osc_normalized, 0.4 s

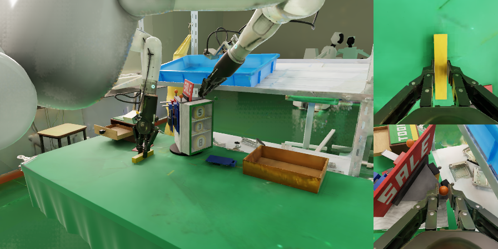R 505 -53 248, 30 69 -65, 94 -35 6, 16. L 289 102 20, -23 0 -97, 0 100 0, 20. Camera -435 -534 422, 82 49 -28, 51 -86 0

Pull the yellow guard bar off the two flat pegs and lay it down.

[0.000, 0.000, 0.000, 0.000, 0.000, 0.000, 0.69, 0.002, -0.003, 0.001, 0.000, 0.000, 0.000, 0.82]
